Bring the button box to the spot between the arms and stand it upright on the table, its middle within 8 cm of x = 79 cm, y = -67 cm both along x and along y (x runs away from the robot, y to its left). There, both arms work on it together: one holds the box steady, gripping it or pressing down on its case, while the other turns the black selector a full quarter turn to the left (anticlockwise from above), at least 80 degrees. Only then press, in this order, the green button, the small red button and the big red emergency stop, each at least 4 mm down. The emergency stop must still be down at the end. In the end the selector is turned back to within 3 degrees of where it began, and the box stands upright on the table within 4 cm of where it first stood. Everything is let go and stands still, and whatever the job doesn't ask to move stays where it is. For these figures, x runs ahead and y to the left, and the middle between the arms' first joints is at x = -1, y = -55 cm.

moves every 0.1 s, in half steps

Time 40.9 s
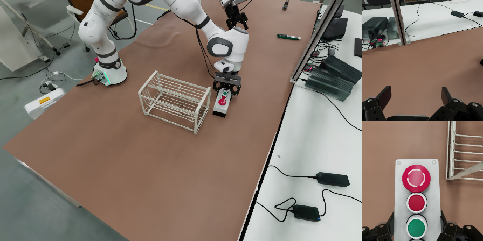C553 R557699435491597476406500534072e462577483 L595663538547564440422500438088e548561670

R504502498
R504502498
R504502498
hold
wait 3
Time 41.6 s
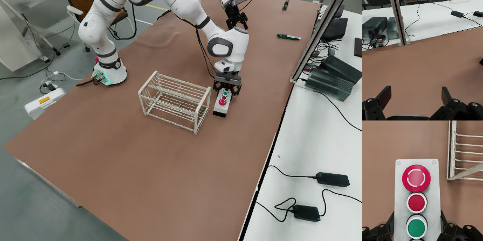C553 R557700435491597476406500534072e462578483 L595663538547564440422500438088e548561670

R500500500500502500517
R500498500500502500517
R498452501500500500517
R498404501500500500511
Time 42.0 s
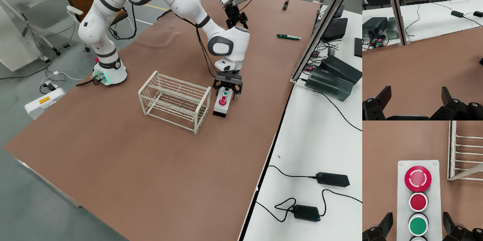C553 R558694434492597476406501535088e461576483 L595663538547564440422500438088e548561670

R494372502
R493382503
R494446502
R496490500
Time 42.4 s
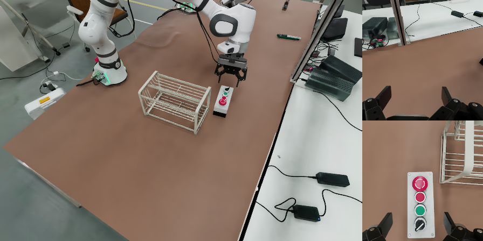C553 R558675435491597476406500535089e455568484 L595663538547564440422500438088e548561670

R496510500
hold
R498494501
R496496500
